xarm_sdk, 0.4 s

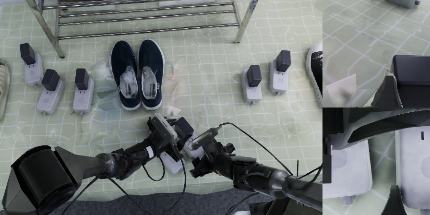R 180 -138 29, 40 26 -88, 51 -86 -2, 50. L 254 -84 65, 49 -78 -39, -84 -54 0, 56. Camera -3 -6 854, 39 -2 -92, -7 -100 0
right.set_servo_cartesian([180.0, -137.7, 28.9, -179.0, -28.5, 30.2])
right.set_gripper_position(424)
left.set_servo_cartesian([254.1, -83.9, 64.8, 179.5, -67.0, -56.9])
left.set_gripper_position(471)

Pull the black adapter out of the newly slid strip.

right.set_servo_cartesian([179.9, -138.6, 28.2, -179.4, -28.1, 30.3])
right.set_gripper_position(340)
left.set_servo_cartesian([253.0, -81.9, 82.4, 179.1, -67.6, -56.7])
left.set_gripper_position(126)
